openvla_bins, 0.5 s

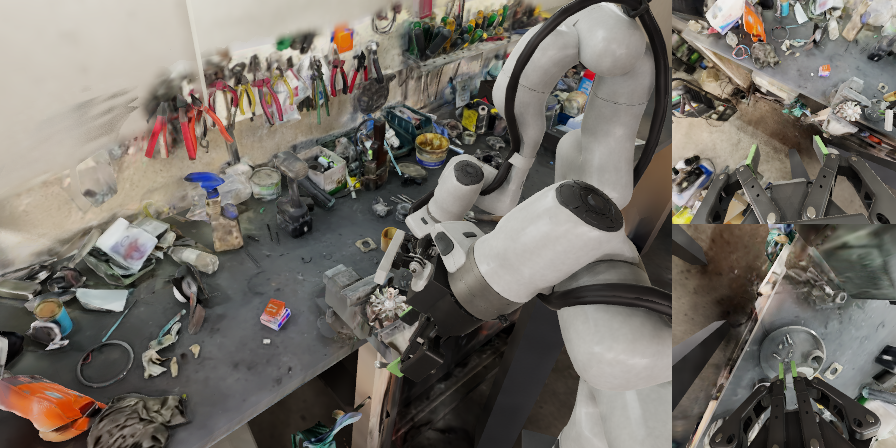R 205 111 1335, -24 65 72, -94 -34 0, 13. L 91 175 725, -47 57 68, 29 -62 73, 88. Camera 997, 1 -77 -64

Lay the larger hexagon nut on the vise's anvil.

128 128 128 128 128 128 0 128 128 128 128 128 128 255
